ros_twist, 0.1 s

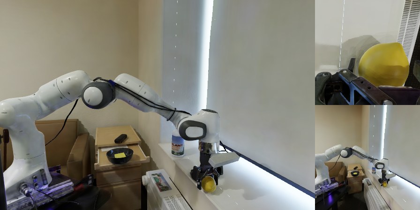R 357 -694 23, 0 -3 -100, -76 65 -2, 87. Camera -380 -805 479, 89 44 -13, 45 -89 1

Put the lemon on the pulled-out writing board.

twist: {linear: {x: -0.001, y: 0.000, z: 0.003}, angular: {x: -0.02, y: 0.00, z: -0.03}}
gripper: {position: 0.048}
